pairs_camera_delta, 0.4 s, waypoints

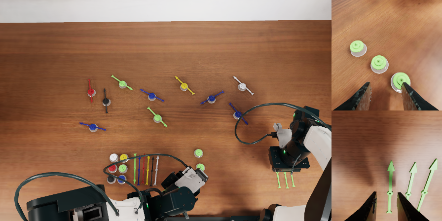R 351 176 867, -1 51 86, 100 0 1, 22. L 85 207 847, 58 -26 77, 66 71 -26, 35. Camera 897, -1 -38 -92

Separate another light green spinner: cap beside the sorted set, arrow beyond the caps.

R: position x=+4 y=-17 z=-11 rotation rx=+1.9 ry=+0.8 rz=-0.6 grip=+1 | L: position x=-16 y=-58 z=-7 rotation rx=+1.1 ry=-5.8 rz=-21.3
